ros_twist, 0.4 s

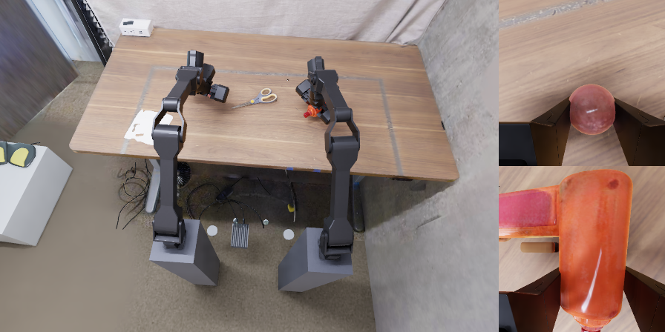R 537 -222 50, 30 -19 -93, -76 -64 -12, 45. L 594 204 49, 54 -20 -81, -33 -94 1, 33. Camera -194 10 908, 47 2 -88, 7 -100 2

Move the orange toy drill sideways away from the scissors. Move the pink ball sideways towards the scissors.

right_twist: {linear: {x: 0.000, y: 0.000, z: 0.000}, angular: {x: 0.00, y: 0.00, z: 0.00}}
right_gripper: {position: 0.000}
left_twist: {linear: {x: -0.004, y: 0.001, z: -0.009}, angular: {x: 0.01, y: 0.01, z: 0.00}}
left_gripper: {position: 0.029}
